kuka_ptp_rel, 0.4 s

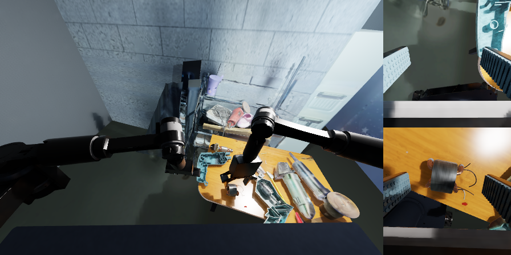R joints -4 49 -101 87 88 55, 390 -214 76, 0 0 -100, 10 -100 0, 84. L joints 2 84 -87 113 -84 105, 444 25 85, 37 -5 -93, -13 -99 0, 84. Torso joints 0. Base. Camera 105 1 674, 76 -2 -65, -1 -100 1

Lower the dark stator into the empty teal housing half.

R: PTP_REL {A1 -0.89, A2 0.14, A3 0.01, A4 -0.82, A5 -0.44, A6 1.58}
R: GRIP(73.6)
